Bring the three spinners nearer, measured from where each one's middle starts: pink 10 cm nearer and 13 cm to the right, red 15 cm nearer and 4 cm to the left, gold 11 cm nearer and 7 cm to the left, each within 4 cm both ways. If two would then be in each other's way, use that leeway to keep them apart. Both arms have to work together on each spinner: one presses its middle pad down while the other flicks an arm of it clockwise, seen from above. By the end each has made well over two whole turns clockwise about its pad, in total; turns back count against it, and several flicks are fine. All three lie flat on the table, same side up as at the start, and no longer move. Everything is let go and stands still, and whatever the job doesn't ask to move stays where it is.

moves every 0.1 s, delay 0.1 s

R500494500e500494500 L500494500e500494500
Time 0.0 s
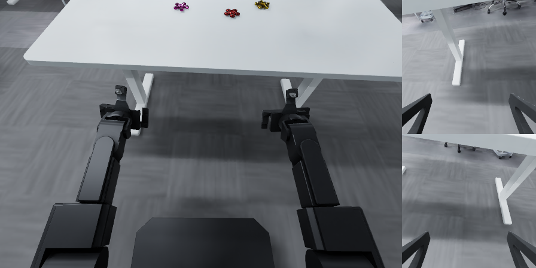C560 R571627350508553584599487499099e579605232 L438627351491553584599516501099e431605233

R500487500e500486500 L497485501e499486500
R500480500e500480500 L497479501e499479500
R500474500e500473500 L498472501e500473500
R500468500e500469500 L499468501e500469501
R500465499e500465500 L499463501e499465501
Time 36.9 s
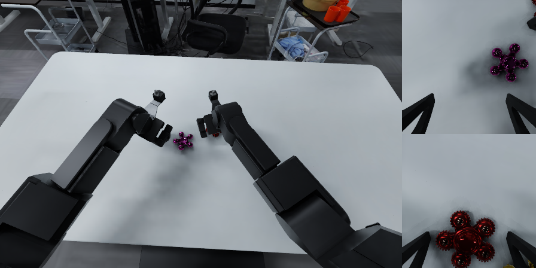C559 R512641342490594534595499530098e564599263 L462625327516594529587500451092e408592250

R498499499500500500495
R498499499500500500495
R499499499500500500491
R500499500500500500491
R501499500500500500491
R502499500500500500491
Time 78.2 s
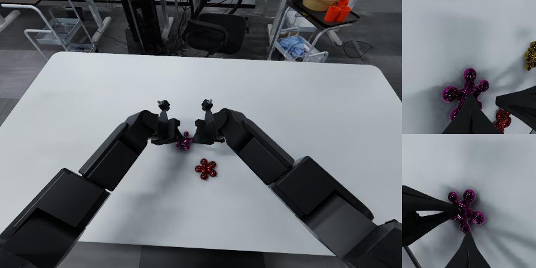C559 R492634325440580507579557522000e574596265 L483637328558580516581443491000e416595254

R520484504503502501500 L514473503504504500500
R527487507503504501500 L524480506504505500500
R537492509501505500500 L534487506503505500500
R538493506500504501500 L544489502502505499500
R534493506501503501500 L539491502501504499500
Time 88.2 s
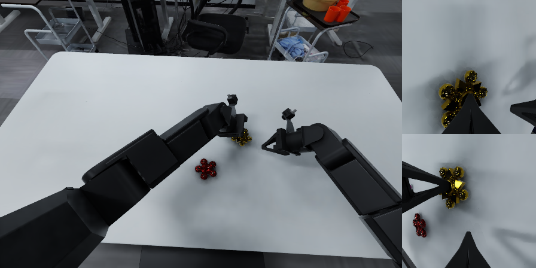C559 R550634319443579521582557507000e610586238 L537638334562578507577442473000e448589281

L498503499
L498503499
L498502499
L498503499
L498503499
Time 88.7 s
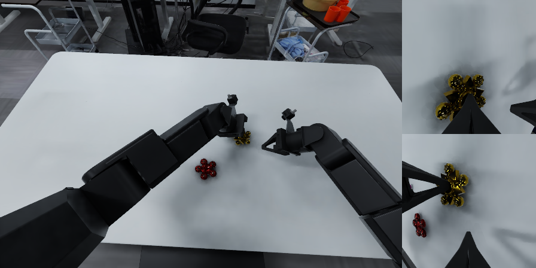C559 R550634319443579521582557507000e610586238 L537638334562578507577442473000e448589281

L498503499
L498503499
L498503499
L498503499
L498502499
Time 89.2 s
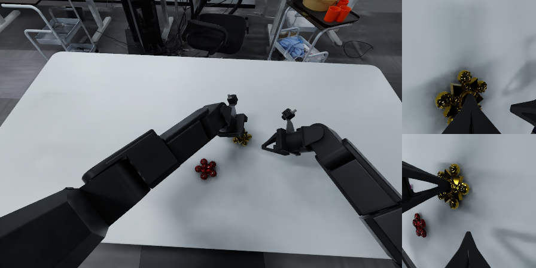C559 R550634319443579521582557507000e610586238 L537638334562578507577442473000e448589281

L498503499
L498503499
L499502499
L498503499
L498503499
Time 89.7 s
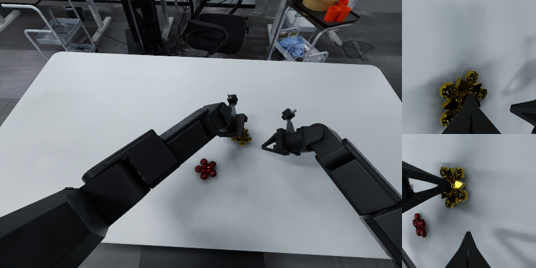C559 R550634319443579521582557507000e610586238 L537638334562578507577442473000e448589281

L498503499
L498503499
L498503499
L498503499
L498503499
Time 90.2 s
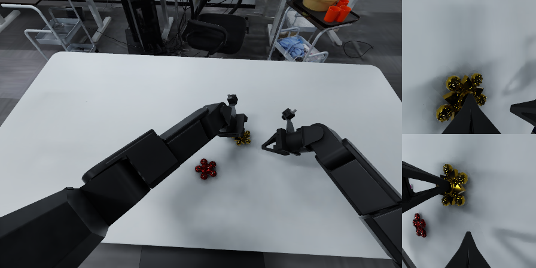C559 R550634319443579521582557507000e609587238 L537638334562578507577442473000e448589281

L498503499
L498503499
L498503499
L498503499
L498503499
L498502499
L498503499
L499502499
L498503499
L498503499
L498503499
R497499507 L498503499
R494499514 L498503499
R490498523 L498503499
R492498528 L498503499
R496500521 L498503499
R497504515 L498503499
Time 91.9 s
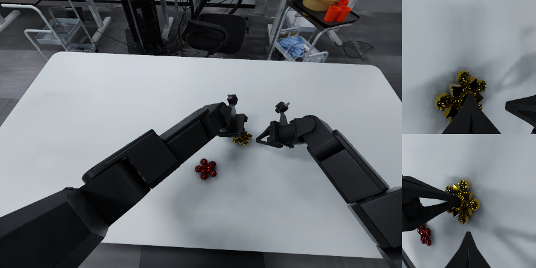C559 R546633326442578521581558509000e606588244 L537638334562578507577442473000e448589281

R497508512 L498503499
R495507512 L498503499
R496505511 L498503499
R498504510 L498503499
R501503507 L498503499
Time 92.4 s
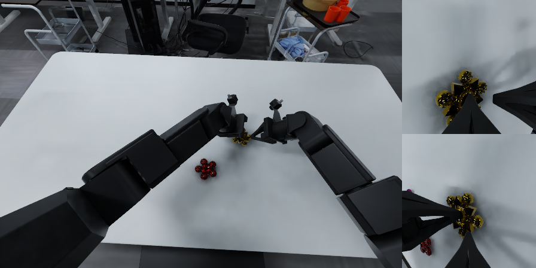C559 R543635330442579521581558508000e603589248 L537638334562578507577442473000e448589281

R502503506 L498503499
R503506504 L498503499
R503506504 L498503499
R502505503 L498503499
R502504503 L498503499
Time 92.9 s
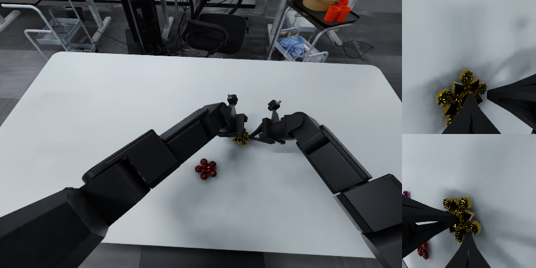C559 R543637331442579521581558508000e602589249 L537638334562578507577442473000e448589281

R502503503 L498503499
R502502503 L498503499
R502501503 L498503499
R502501503 L498503499
R502501503 L498503499
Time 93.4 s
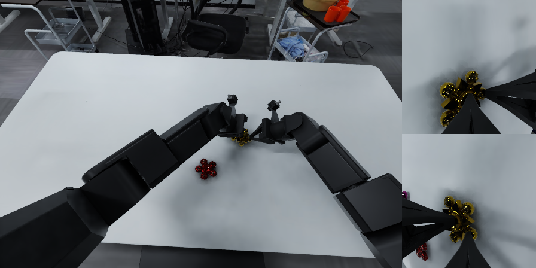C559 R543638331442579521581558508000e602589250 L537638334562578507577442473000e448589281

L498503499
L498503499
L498503498
L498503499
R502494498 L498501499
R505488497 L498499500
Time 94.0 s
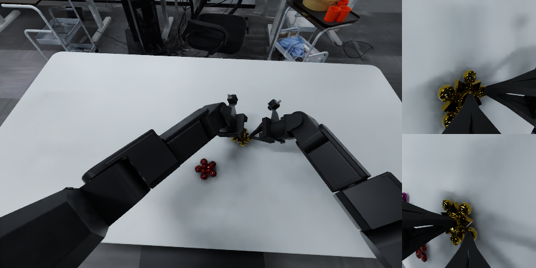C559 R543638332442579521582557507000e602589250 L537638334562578507577442473000e448589281

R508480497 L498493500
R512475498 L499487500
R516474498 L500477501
R515477497 L503468502
R510480495502500500540 L494465500504500499540
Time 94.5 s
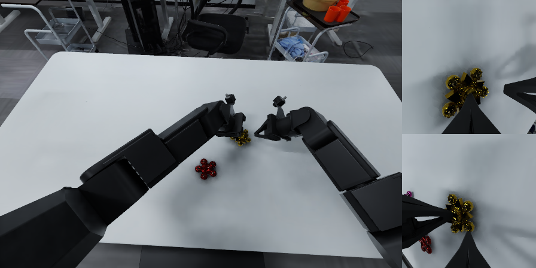C559 R546632331443580520582557507000e604588249 L534636333559580505579443476000e447589281

R508481494503500498540 L484467496506498500540
R508480493504500497540 L473472492505498501540
R509479493504500497540 L474475485503499500540
R510480493504500497537 L475475485504499500538
R508484496503499498523 L487479489503500499524
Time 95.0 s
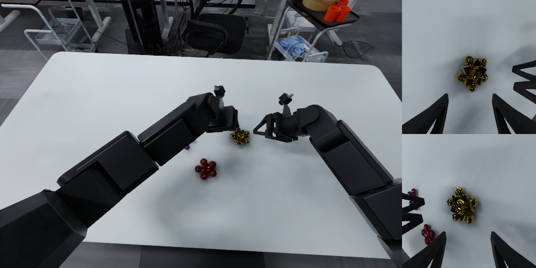C559 R548627328446581523584554507065e607586247 L522626331555583512583448478064e436588279

R508485494503499498507 L485481490503500499509
R509483494503500498500 L478481488502499500500
R511481492503500497500 L470479486503499500500
R509485495503500497500 L480485492503499499500
R509486494503499497500 L482486490503499499500
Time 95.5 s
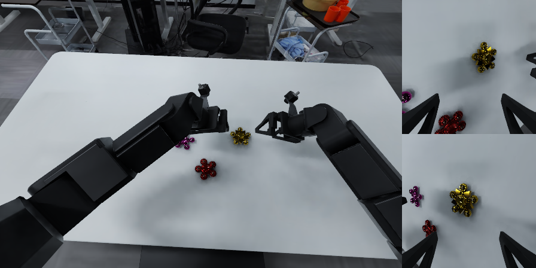C559 R550622326448582524585552508079e610585245 L510620327552584515585452479079e425588275

R510485492503499497500e515487493 L477488488502499500500
R512484490504500497500e517485491 L467488486503498500500
R509487491503499498500 L477491492503498500500
R504489488501498499500 L481490489503499500500
R505488488502499499500 L478489488503499500500
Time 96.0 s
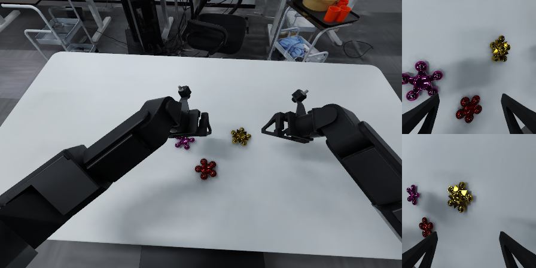C559 R554619324452583527587548509079e614581243 L497618323549585519587454480079e413587268

R510487487503499497500 L466490486503498500500
R509489490 L475493491
R509488492502499498500 L480491491502499500500
R510488491503499498500 L479489489503499500500
R513489488503500497500 L468490486503498501500e476494472
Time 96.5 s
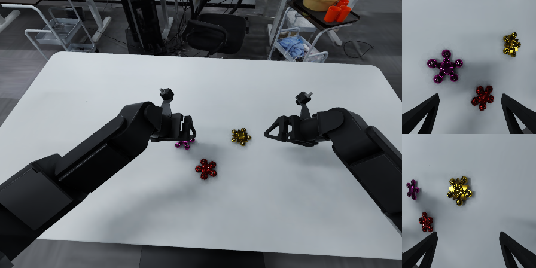C559 R556617320453584528588546510079e617580239 L484617320546586523589457482079e404585261

R510490491502500497500 L478493489e484497478
R508489492503499497500 L482492490502499499500
R509488491504499497500 L476490490503499500500
R512490488503499497500 L467492487502497501500
R509490491502499498500 L478493490
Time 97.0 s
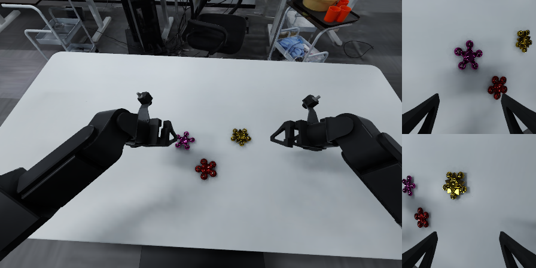C559 R559616316457585529590542511079e620577235 L469616315542587527591461485079e394581252

R508489493502499498500 L487491491502500499500
R507489494503499498500 L488491492503500499500
R507491493503500498500 L485492491
R506491494 L488493493501499500500
R505491494 L492492495
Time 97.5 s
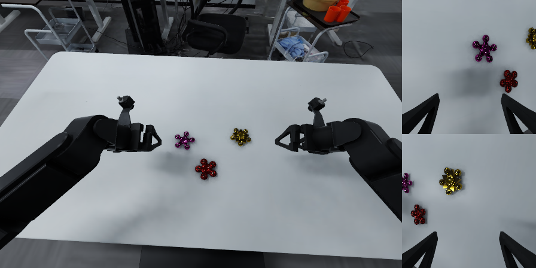C559 R561616313458585531591540511079e622576232 L460616312540587529592462487079e387577245

R506490496 L495493495
R506491496502499498500 L496494494502500500500
R504491496 L496494495
R504491495 L497493494
R504491495 L494493496
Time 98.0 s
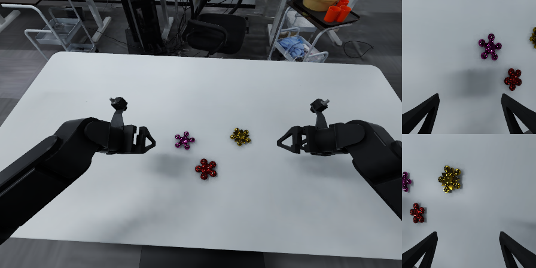C559 R562615312459586531591540511079e622575231 L456615311539587530592463487079e385575242

R505491497 L499493496
R504491498 L502494497
R503492498 L504494497
R503492498 L504494497
R503492498 L504494497
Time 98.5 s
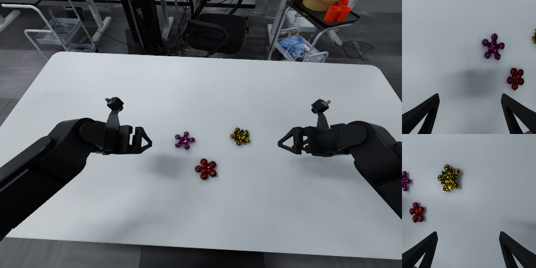C559 R563615312459586532591539511079e623574230 L454615311538587531592464488079e383574241

R502494499 L504494497
R500496499 L503496498
R499498499 L502497499
L502498500
L502498500
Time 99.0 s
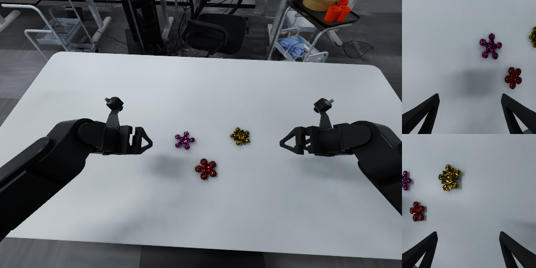C559 R564613311460586532592538512079e624573230 L454614310539587531592463487079e383574240

hold
hold
hold
hold
hold
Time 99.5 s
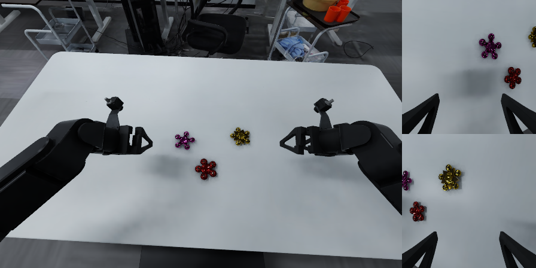C559 R564613311460586533592538512079e624573230 L455614310539586531592463487079e383574240

hold
hold
hold
hold
hold
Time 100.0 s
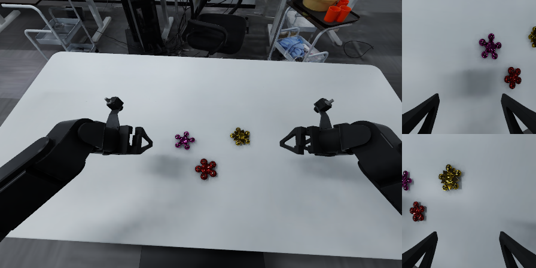C559 R564613311460586533592538512079e624573230 L455614310539586531592463487079e383574240

done
